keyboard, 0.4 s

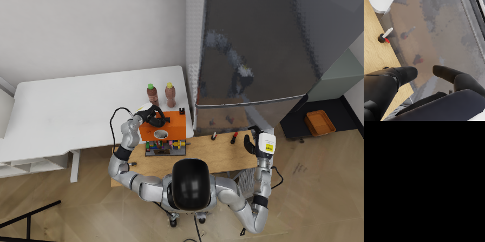R 326 900 404, -40 52 76, 33 -69 65, 25, tips -19 103 186, -19 141 195, -18 101 111, -37 101 107, -57 105 101. L -100 887 476, 78 63 1, -13 15 98, 15, tips 9 104 187, 11 136 192, 12 102 112, 31 108 109, 50 113 101. Camera 1120, -1 89 46, 100 1 0

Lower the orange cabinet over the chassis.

R> z3 L> d3 r1 s2 x15
